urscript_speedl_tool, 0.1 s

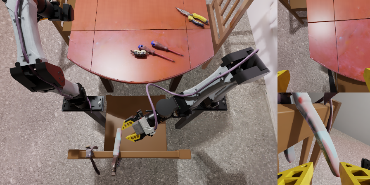R -60 687 90, -89 15 -43, -46 -32 83, 32. L -340 565 538, 2 89 46, 100 0 -3, 94. Camera 866, -2 94 34, 100 2 0

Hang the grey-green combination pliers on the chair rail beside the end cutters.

speedl(in_tool([-0.006, -0.004, -0.001, 0.00, 0.00, 0.00]), a=5) # right
rq_move(166) # right
speedl(in_tool([0.000, 0.000, 0.000, 0.00, 0.00, 0.00]), a=5) # left
rq_move(0) # left
